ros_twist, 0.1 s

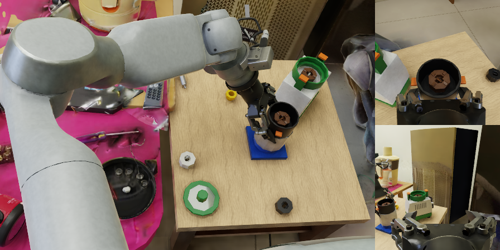R 304 -467 261, 90 35 -27, 37 -93 2, 97. L 462 -151 80, -21 -61 -76, -94 34 -1, 75. Camera 3 205 869, 50 -16 -85, -9 -99 14

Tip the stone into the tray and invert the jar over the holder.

right_twist: {linear: {x: 0.000, y: 0.000, z: 0.000}, angular: {x: 0.00, y: 0.00, z: 0.00}}
right_gripper: {position: 0.097}
left_twist: {linear: {x: -0.001, y: -0.003, z: -0.022}, angular: {x: 0.00, y: 0.00, z: 0.00}}
left_gripper: {position: 0.034}
